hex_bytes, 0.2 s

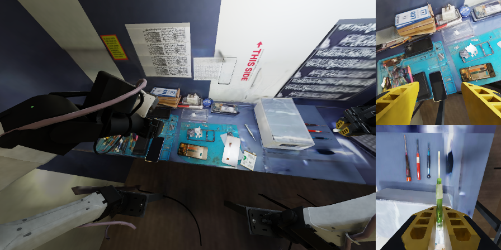R 579 387 197, 16 99 5, -7 6 -100, 6. L -158 322 218, 15 81 56, 91 11 -39, 66. Camera 554, -5 85 53, 100 5 0

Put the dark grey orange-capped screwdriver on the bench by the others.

87E7D091D7F684182AFFF7DB7987B68A472972D477
